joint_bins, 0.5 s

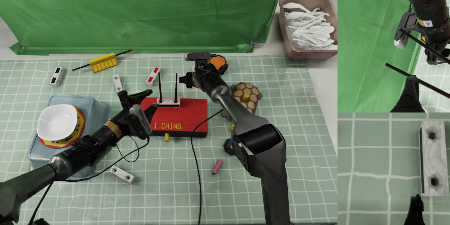R joints 22 132 -108 -15 41 28, 539 -115 60, 50 2 -86, 5 -100 0, 49. L joints -33 86 -41 12 -33 44, 362 37 224, 75 -64 -16, -48 -36 -80, 42. Camera 6 -30 848, 45 2 -89, 2 -100 -2

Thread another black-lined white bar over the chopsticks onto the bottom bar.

128 128 128 127 128 129 128 122 103 134 130 162 53 110
